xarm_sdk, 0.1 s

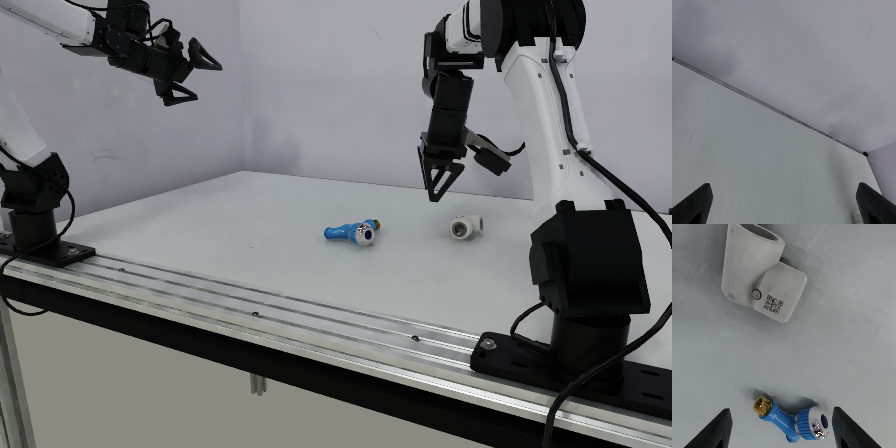R 376 -138 93, 2 16 -99, -91 -41 -9, 62. L 395 372 269, 91 -30 -30, -4 -77 64, 94. Camera -486 -391 294, 85 44 -29, 46 -89 0
right.set_servo_cartesian([375.7, -138.5, 92.6, -174.9, 7.8, -65.0])
right.set_gripper_position(565)
left.set_servo_cartesian([394.9, 372.1, 269.0, 115.5, -45.2, 53.2])
left.set_gripper_position(850)

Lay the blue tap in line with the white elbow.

right.set_servo_cartesian([360.0, -109.7, 122.1, -170.1, 1.9, -50.5])
right.set_gripper_position(564)
left.set_servo_cartesian([394.9, 372.0, 269.1, 115.4, -45.3, 53.2])
